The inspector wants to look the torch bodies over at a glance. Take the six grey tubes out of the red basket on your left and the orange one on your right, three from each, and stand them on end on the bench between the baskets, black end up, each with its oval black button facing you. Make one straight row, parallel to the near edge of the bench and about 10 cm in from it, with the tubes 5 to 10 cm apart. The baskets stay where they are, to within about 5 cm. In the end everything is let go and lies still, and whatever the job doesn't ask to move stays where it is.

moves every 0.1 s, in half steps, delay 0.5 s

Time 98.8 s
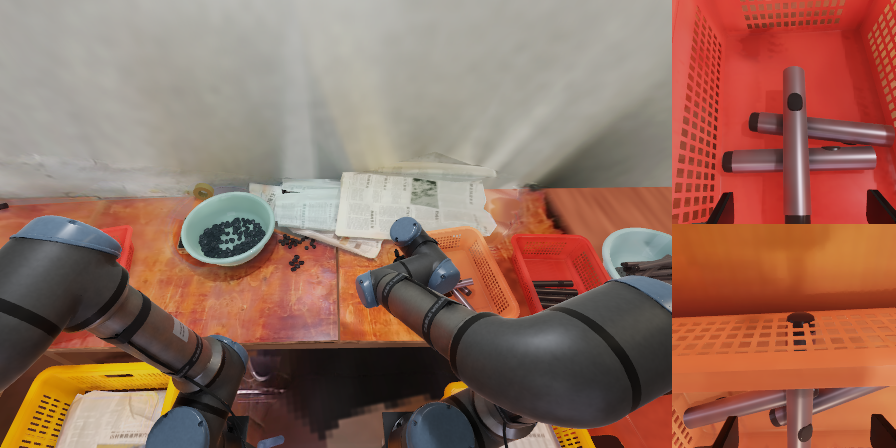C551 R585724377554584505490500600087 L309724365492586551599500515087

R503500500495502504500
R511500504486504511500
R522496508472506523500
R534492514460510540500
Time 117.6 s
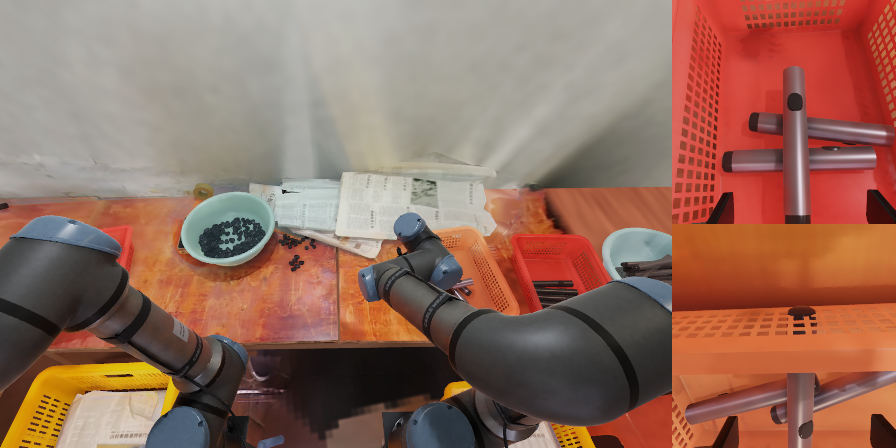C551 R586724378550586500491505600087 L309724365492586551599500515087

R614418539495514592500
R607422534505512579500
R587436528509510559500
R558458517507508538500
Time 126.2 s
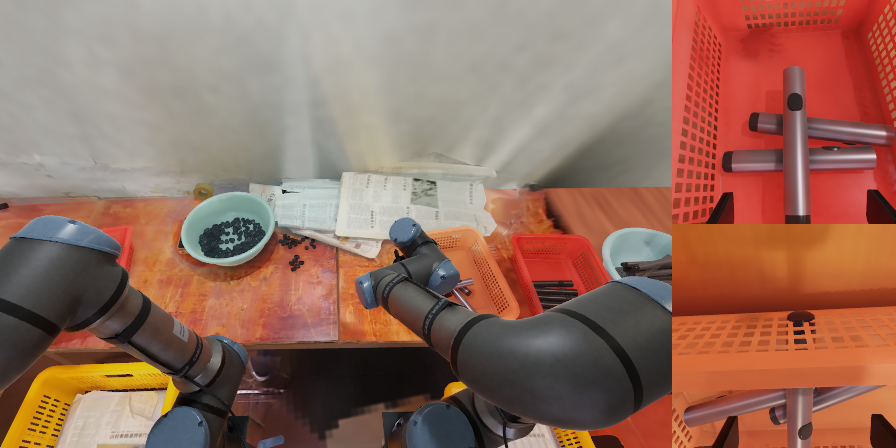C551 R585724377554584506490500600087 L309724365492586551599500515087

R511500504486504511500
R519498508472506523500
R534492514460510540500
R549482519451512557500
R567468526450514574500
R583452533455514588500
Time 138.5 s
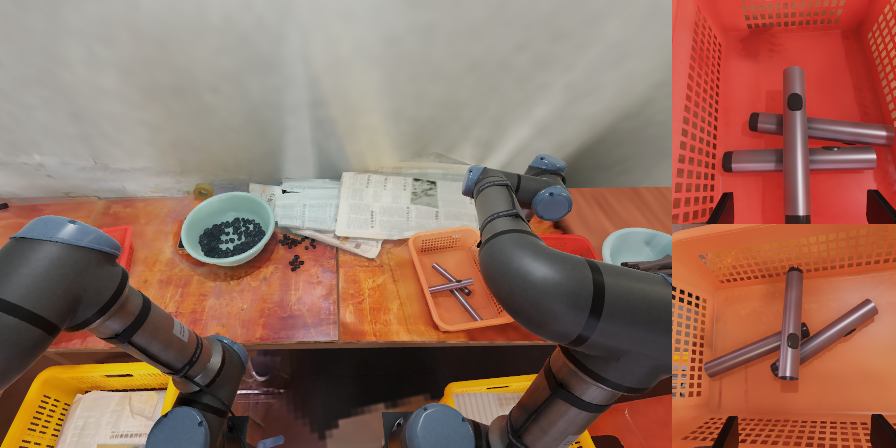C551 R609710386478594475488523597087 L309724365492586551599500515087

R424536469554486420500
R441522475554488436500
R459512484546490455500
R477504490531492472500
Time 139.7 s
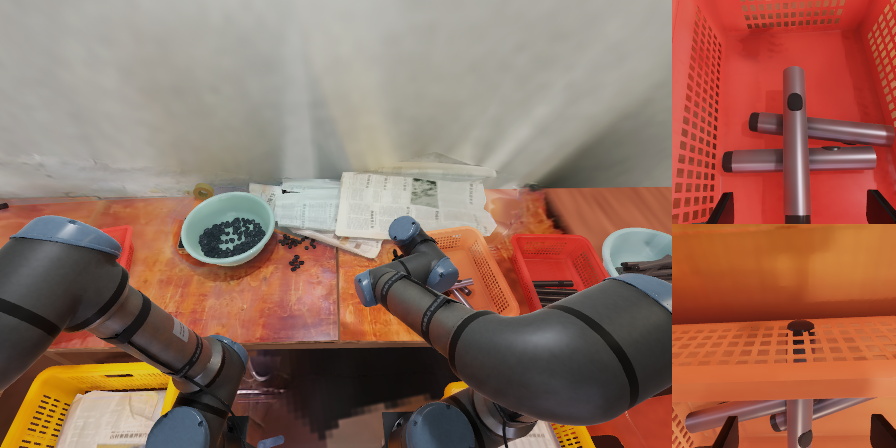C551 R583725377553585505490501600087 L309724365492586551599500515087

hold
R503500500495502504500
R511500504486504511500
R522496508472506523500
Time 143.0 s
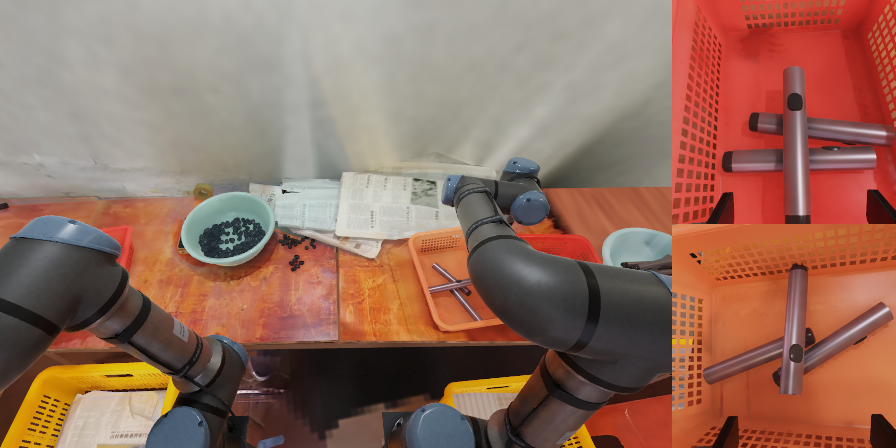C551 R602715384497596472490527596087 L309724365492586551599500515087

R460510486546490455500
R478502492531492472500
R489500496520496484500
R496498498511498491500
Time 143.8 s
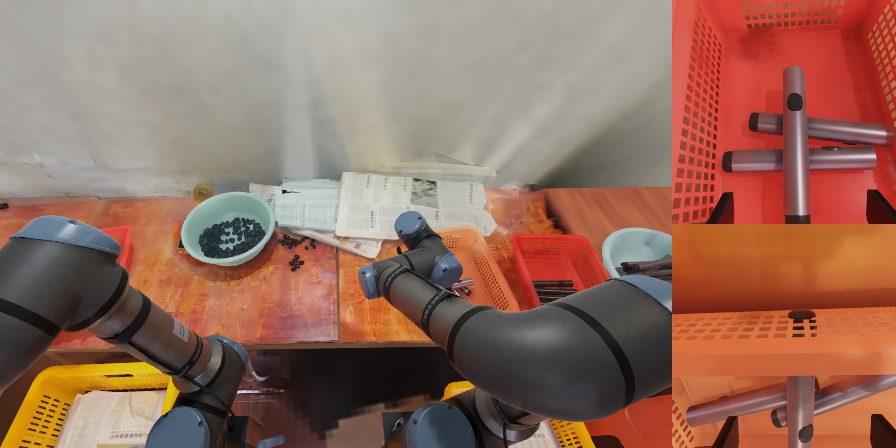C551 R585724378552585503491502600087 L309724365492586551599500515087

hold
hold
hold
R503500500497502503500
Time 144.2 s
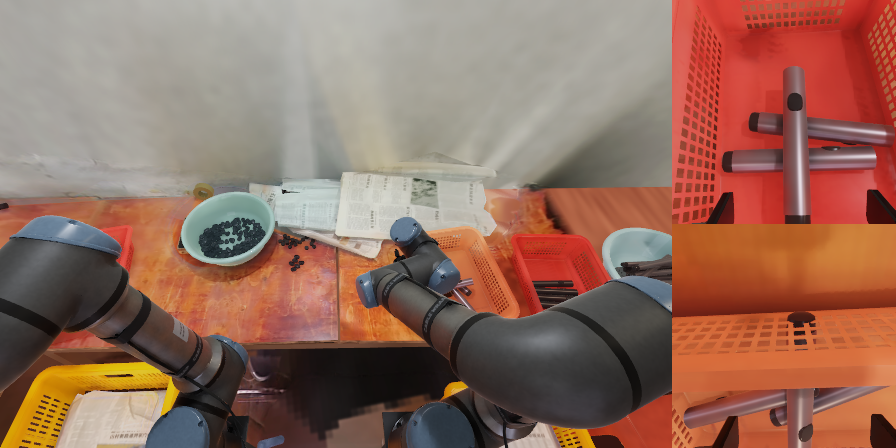C551 R585724377554584505490500600087 L309724365492586551599500515087

R511498504488504510500
R519496508475508523500
R533492512460510540500
R549482519451512557500
R565468527451512573500
R582452534457512586500
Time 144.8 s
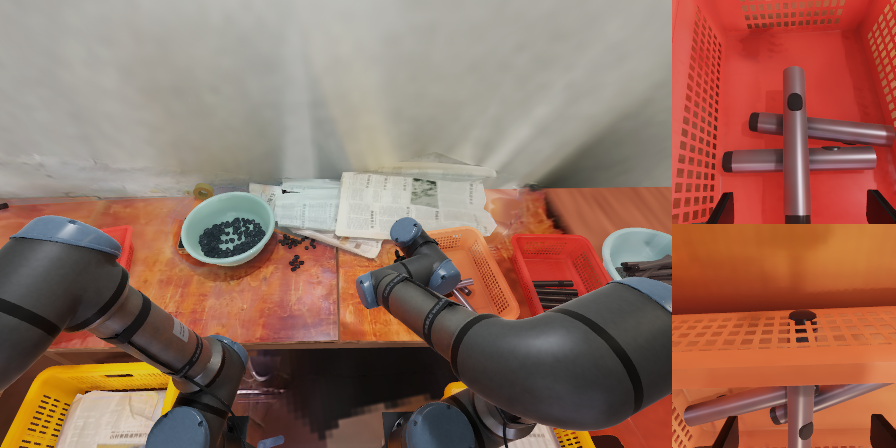C551 R585724377554584505490501599087 L309724365492586551599500515087

R598436539467514596500
R611424542481514598500
R614418539495514592500
R607422534505514579500
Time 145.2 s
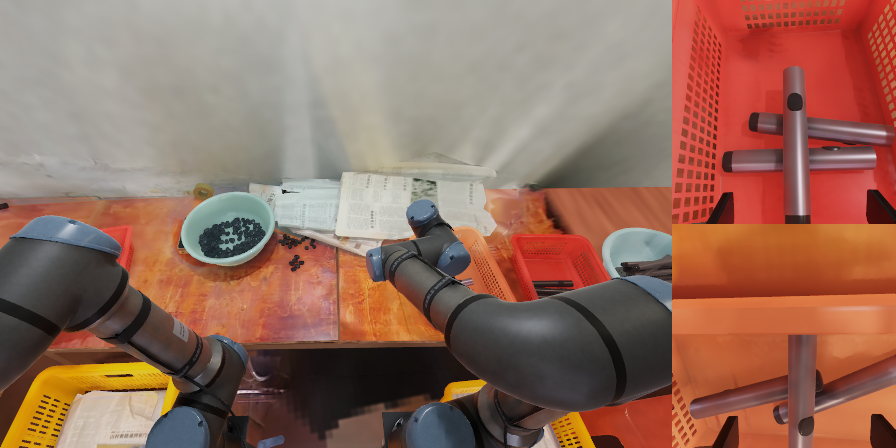C551 R590723379538592487493517598087 L309724365492586551599500515087

R587438525508512558500
R559458516507508538500
R534476511505504522500
R518488506502502512500
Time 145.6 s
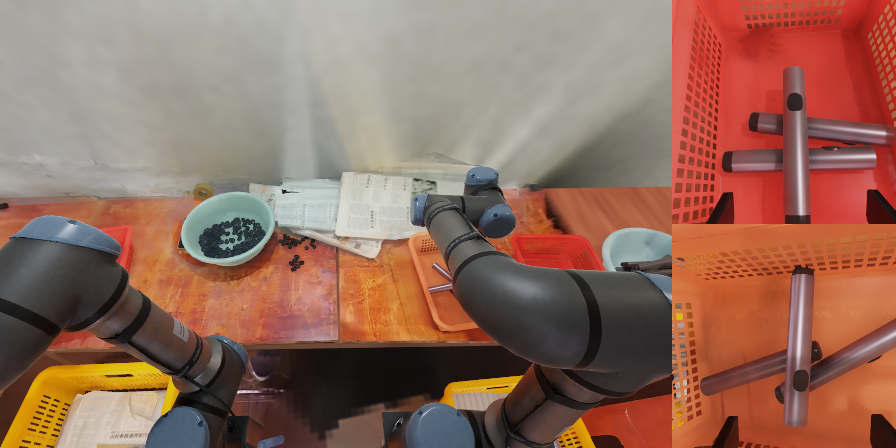C551 R601715383499596473490527596087 L309724365492586551599500515087

R508496504
hold
hold
hold
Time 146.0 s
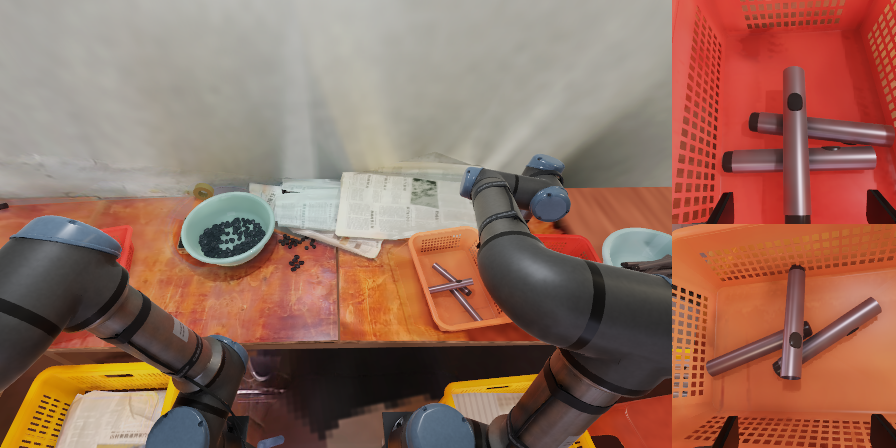C551 R611708386476594476488522597087 L309724365492586551599500515087

hold
hold
hold
hold
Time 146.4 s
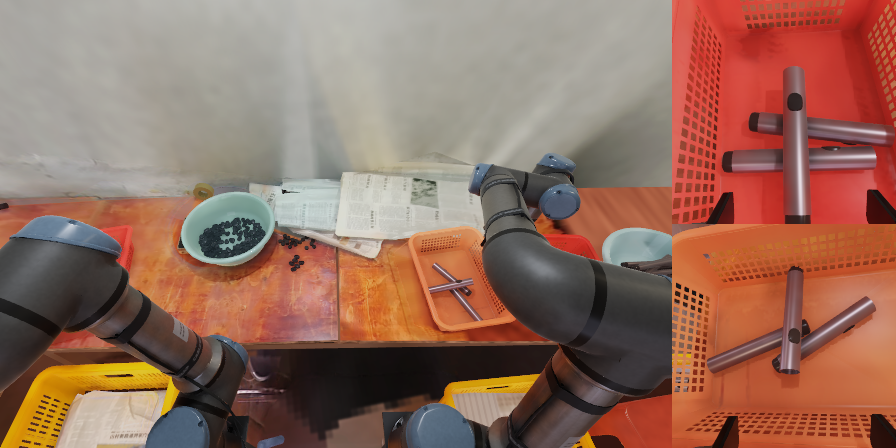C551 R612707387473593476488521597087 L309724365492586551599500515087

R492504499499500496500
R472518494497496484500
R446538484494492467500
R421556476493490447500
R402570468496488428500
R395576462505486414500
R395572459518486405500
R403562460533486404500
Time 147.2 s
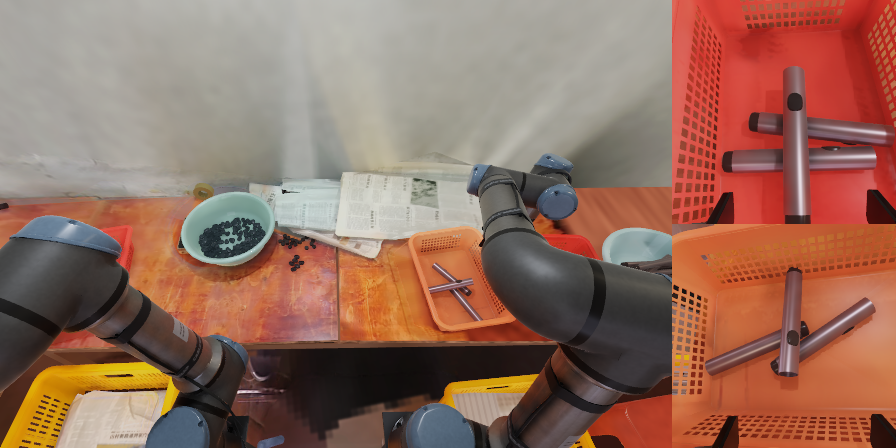C551 R610709387476594475488523597087 L309724365492586551599500515087

R415548466546486411500
R430534471555486422500
R444520478555488438500
R460510486546490455500
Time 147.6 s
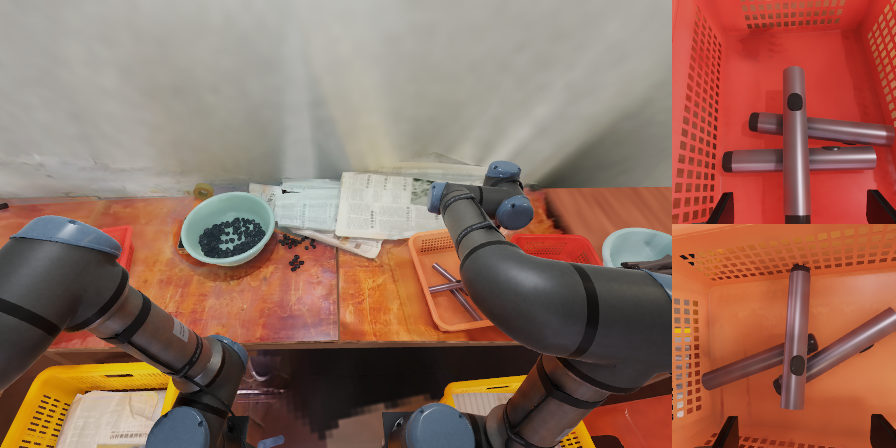C551 R600716383502596473490528596087 L309724365492586551599500515087

R475504492531492472500
R488500494520496484500
R496498498511498491500
R499498498505498496500
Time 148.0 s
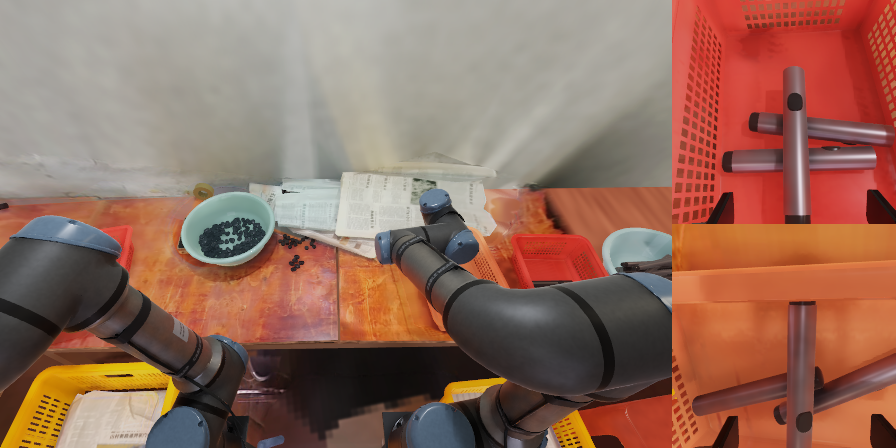C551 R589723379539591489493515599087 L309724365492586551599500515087

hold
hold
hold
hold
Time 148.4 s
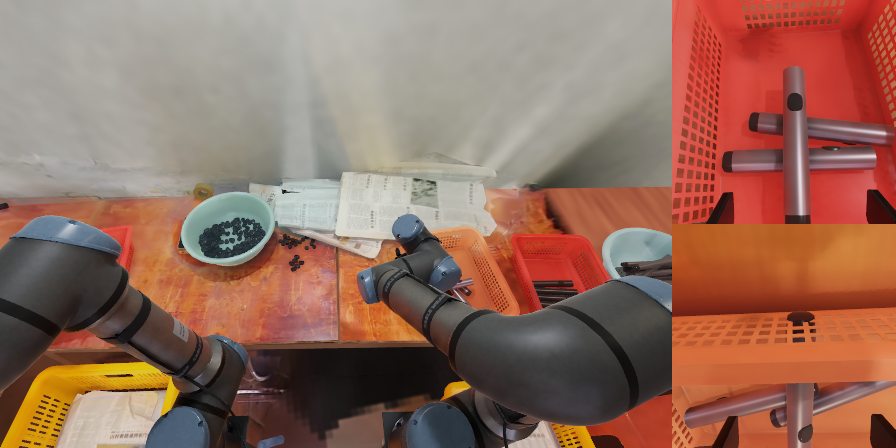C551 R585724377553585504491501600087 L309724365492586551599500515087

hold
hold
R504500502496502501500
R511500504486504509500
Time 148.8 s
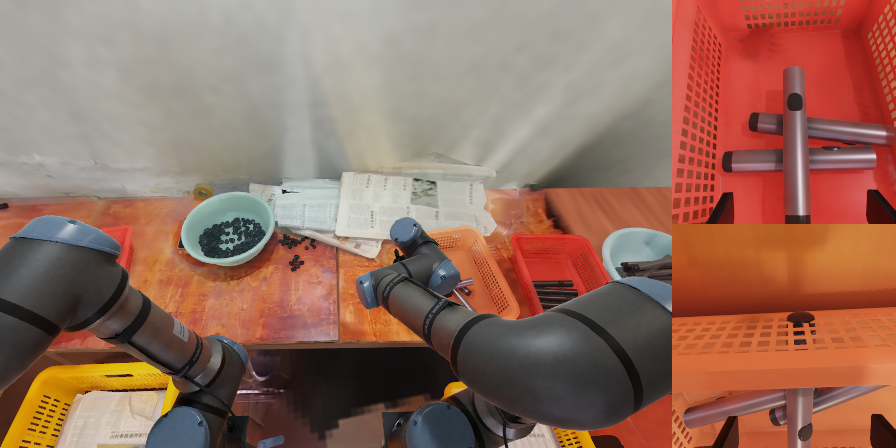C551 R585724377554584506490500600087 L309724365492586551599500515087

R521496506474506521500
R533492512460510540500
R549482519451512557500
R565468527450514574500
R582452534455514588500
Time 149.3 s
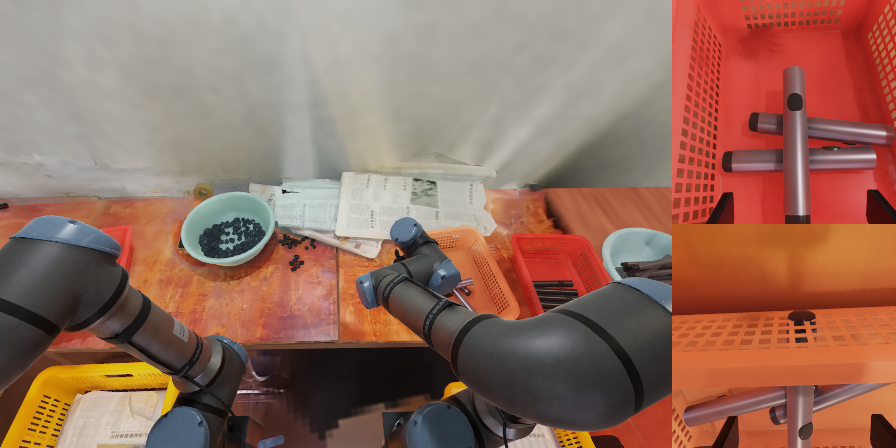C551 R585724377554584505490500600087 L309724365492586551599500515087

R598436539467514596500
R611424542481514598500
R614418539495514592500
R607422534505514579500
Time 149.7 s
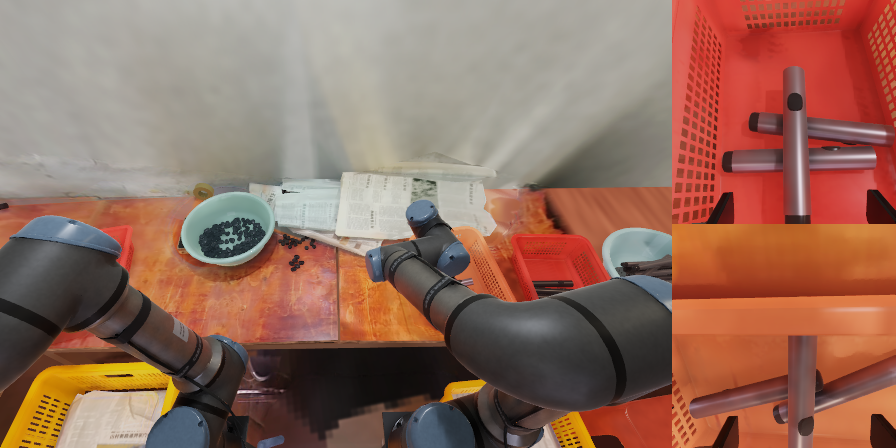C551 R590723379538592487493517598087 L309724365492586551599500515087

R588436526508512561500
R561456518509508539500
R534474511506506523500
R518488506504504512500
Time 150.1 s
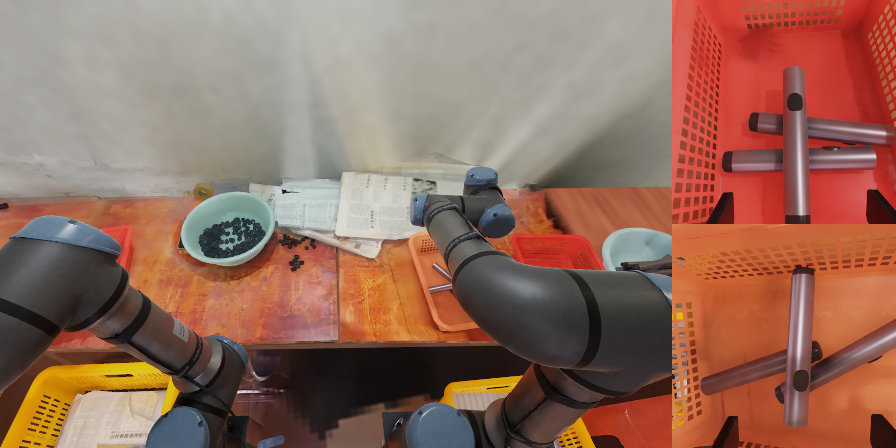C551 R601715383499596472490527596087 L309724365492586551599500515087

R508496504502502506500
R503498503
hold
hold
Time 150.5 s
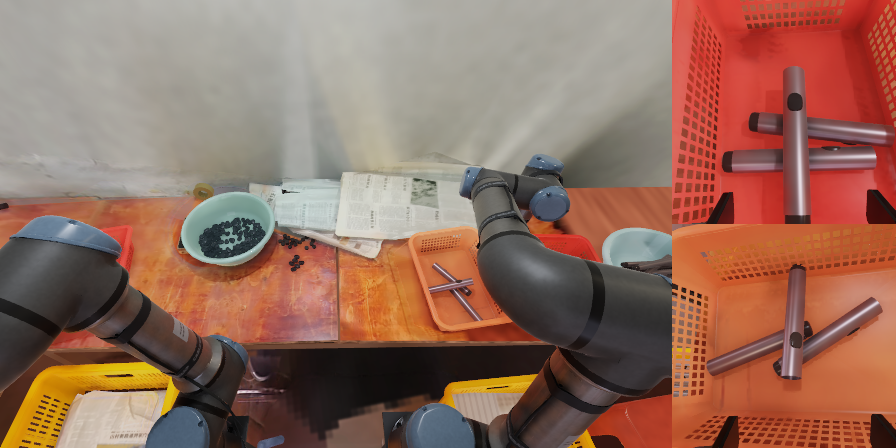C551 R611708386477594475488522597087 L309724365492586551599500515087

hold
hold
hold
hold
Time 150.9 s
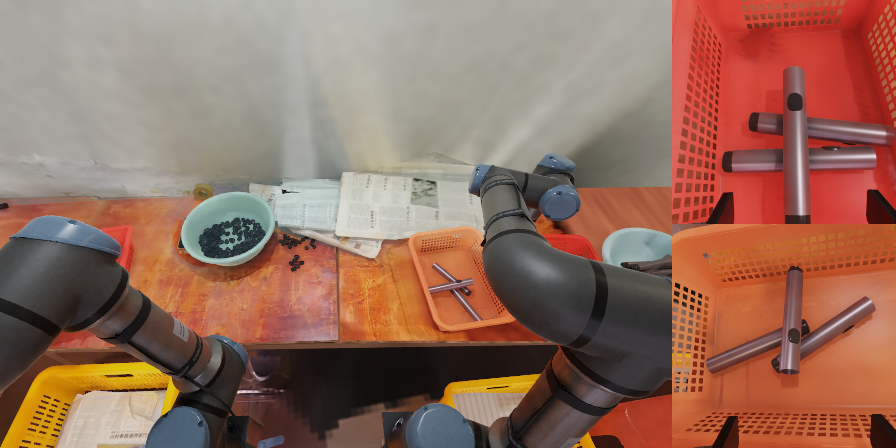C551 R612707387473594477488521597087 L309724365492586551599500515087

R493506498498498494500
R474520493495496484500
R447540486492492468500
R421558476491490448500
R402570468496488428500
R393576460505486414500
R395574459518486405500
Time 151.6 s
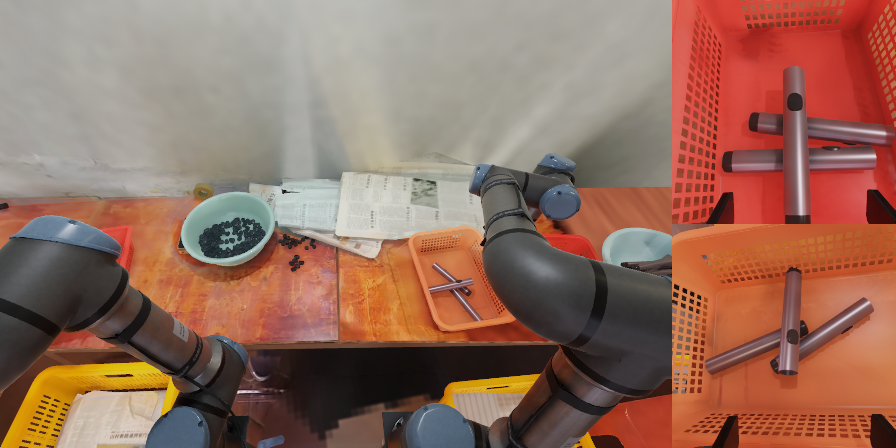C551 R612708387474594477488521597087 L309724365492586551599500515087

R403564460533486404500
R414550464547486408500
R429534473554486420500
R444520478554488436500
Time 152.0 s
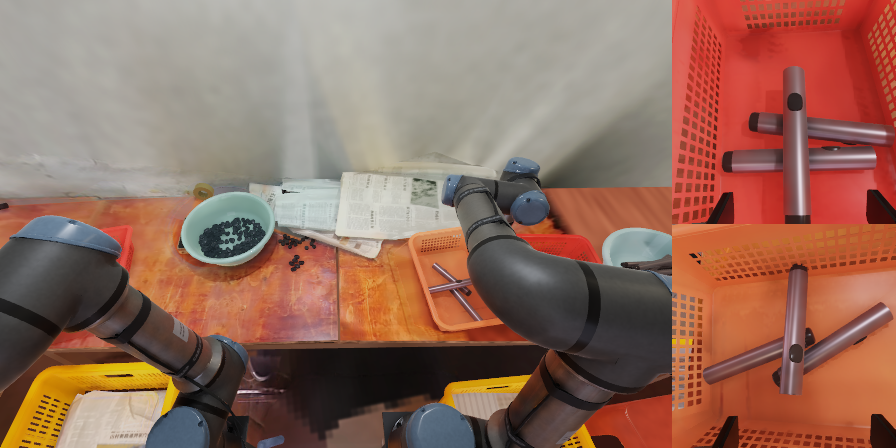C551 R602715384497596472490527596087 L309724365492586551599500515087

R460510486546490455500
R477502490531492472500
R488500494520496484500
R496498498511498491500
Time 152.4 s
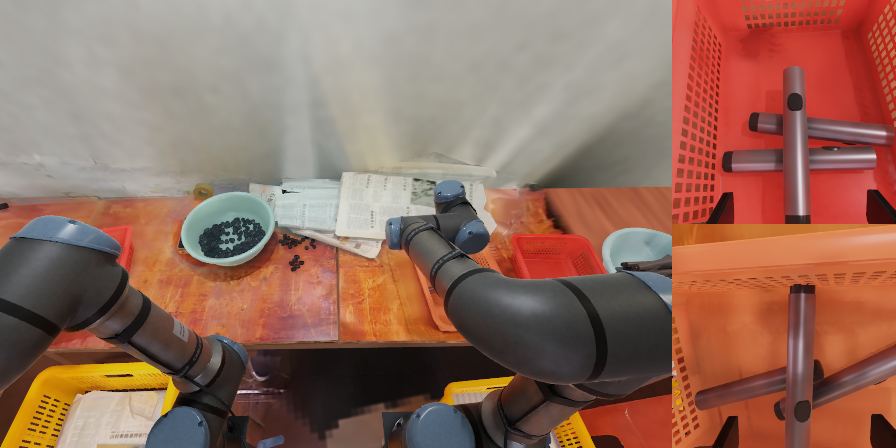C551 R590723379536592485493518598087 L309724365492586551599500515087

R499498498506498495500
hold
hold
hold
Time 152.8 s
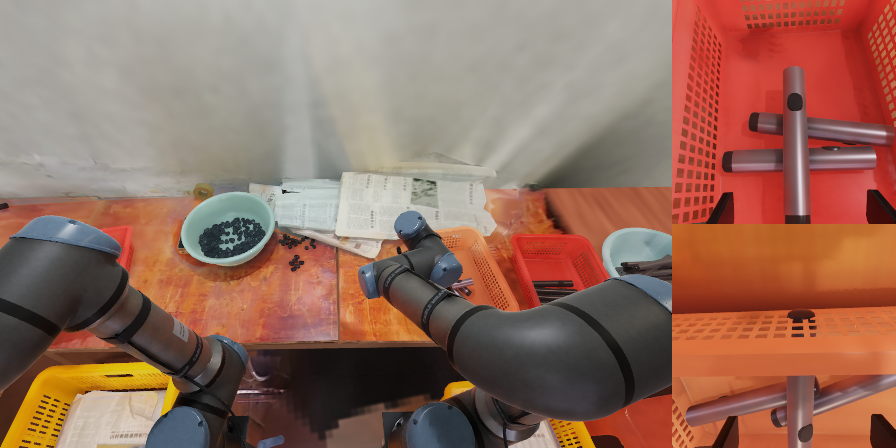C551 R585724378552586502491503600087 L309724365492586551599500515087

hold
hold
hold
hold
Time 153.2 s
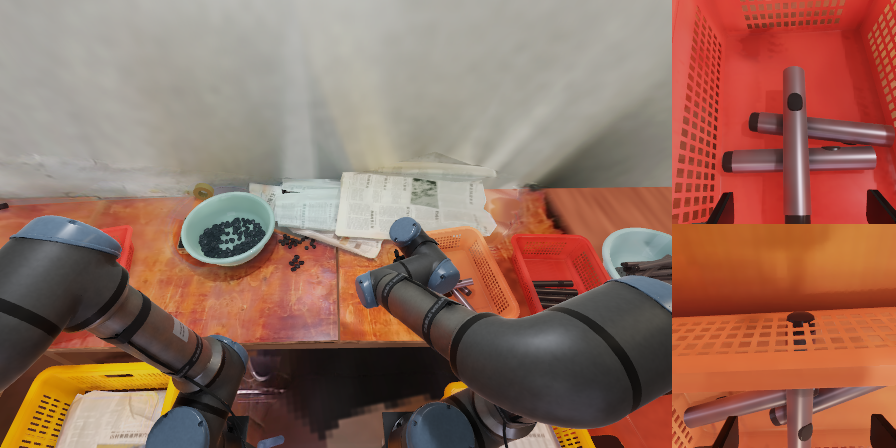C551 R585724377554584505490500600087 L309724365492586551599500515087

R504500502495502504500
R511500504486504511500
R519498508473506524500
R533492512460510540500
R549482519451512557500
R565468527450512574500
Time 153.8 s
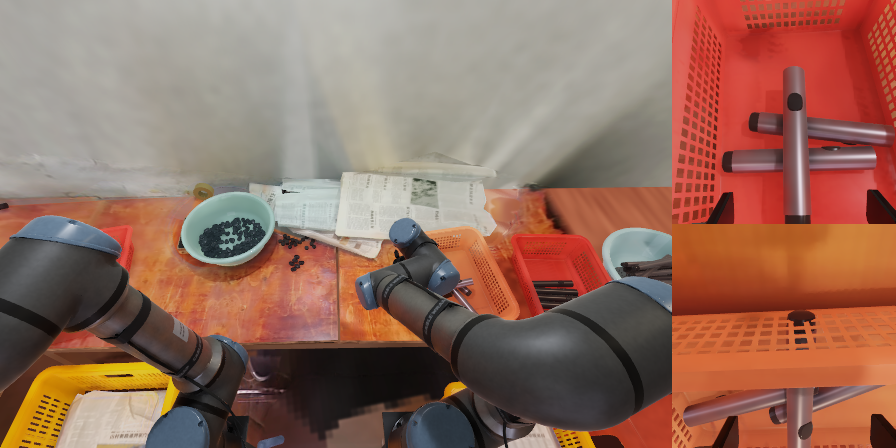C551 R585724377554584506490500599087 L309724365492586551599500515087

R583452533455514588500
R598436539467514596500
R610424540481514598500
R614418539495514592500
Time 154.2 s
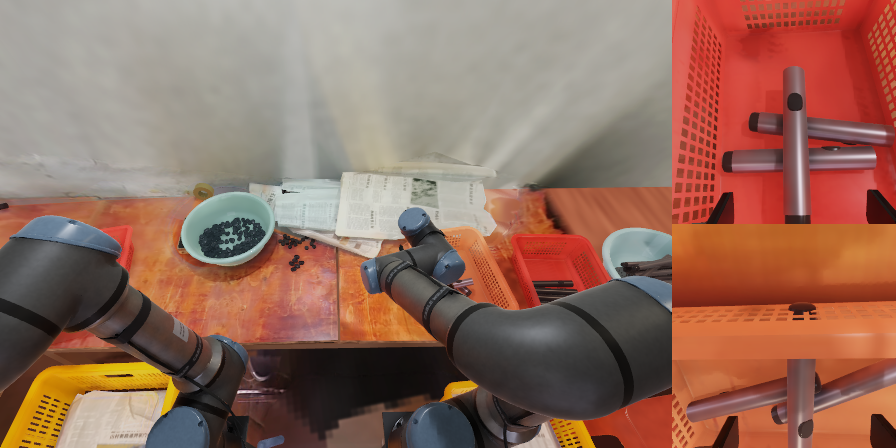C551 R588723378545589493492511599087 L309724365492586551599500515087

R607422534505514579500
R588436526508512561500
R561456518509508539500
R537474511505504522500
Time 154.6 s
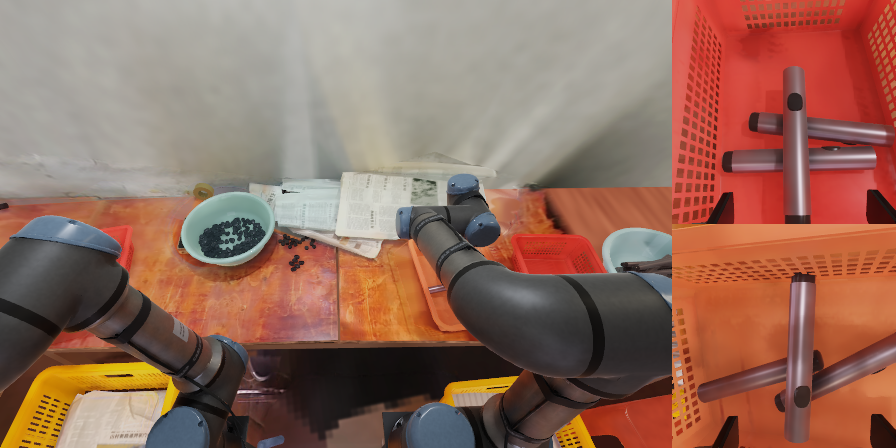C551 R598718382510596474491527596087 L309724365492586551599500515087

R518486506502502512500
R508494504
hold
hold
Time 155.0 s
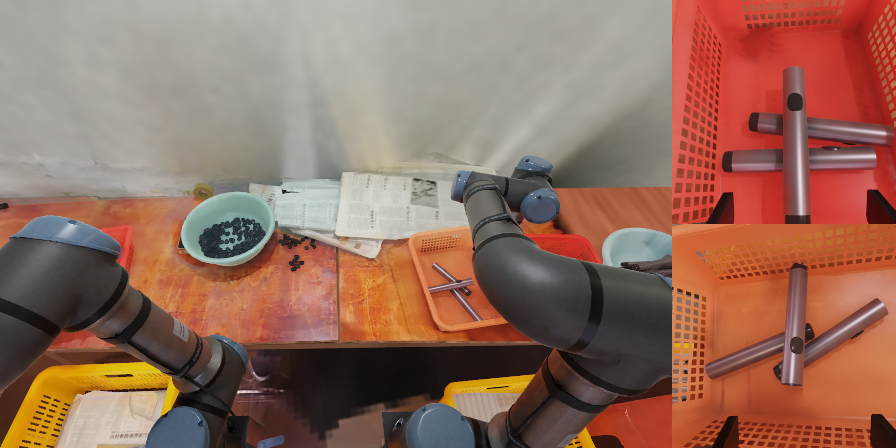C551 R610709386478594475488523597087 L309724365492586551599500515087

hold
hold
hold
hold
